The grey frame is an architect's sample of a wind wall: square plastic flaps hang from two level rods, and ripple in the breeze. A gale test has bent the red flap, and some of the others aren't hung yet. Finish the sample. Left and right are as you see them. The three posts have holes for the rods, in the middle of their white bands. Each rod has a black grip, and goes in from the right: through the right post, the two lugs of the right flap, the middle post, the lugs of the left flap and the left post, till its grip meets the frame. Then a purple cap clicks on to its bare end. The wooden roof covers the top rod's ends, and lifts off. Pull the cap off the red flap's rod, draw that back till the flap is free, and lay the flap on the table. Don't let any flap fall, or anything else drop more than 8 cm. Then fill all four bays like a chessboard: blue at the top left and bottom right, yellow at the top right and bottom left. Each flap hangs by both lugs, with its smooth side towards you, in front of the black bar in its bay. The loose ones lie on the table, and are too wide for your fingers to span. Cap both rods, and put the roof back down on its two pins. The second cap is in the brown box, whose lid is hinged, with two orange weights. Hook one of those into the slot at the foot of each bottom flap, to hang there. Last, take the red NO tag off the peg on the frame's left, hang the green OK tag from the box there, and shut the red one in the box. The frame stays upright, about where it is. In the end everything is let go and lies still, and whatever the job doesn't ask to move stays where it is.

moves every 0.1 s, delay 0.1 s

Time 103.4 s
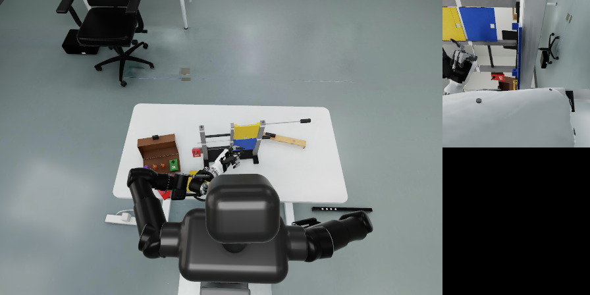C562 R539797320452500587503600501031e621724289 L524742374578452540494558581032e424712329

R499502498
hold
hold
hold
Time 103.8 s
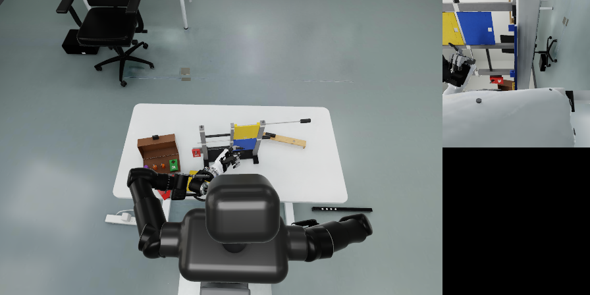C562 R539798320453502588502600499031e621725288 L524742374578452540494558581032e424712329

R496499507
R493498515
R492497518
R493498516
R496499509501500500465e499503498
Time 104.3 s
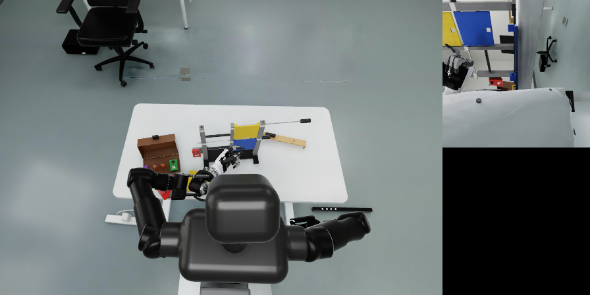C562 R537798325454502589502600499031e620725289 L524742374578452540494558581032e424712329

R498499503501500500465e500503495
R500501498499500500491
hold
hold
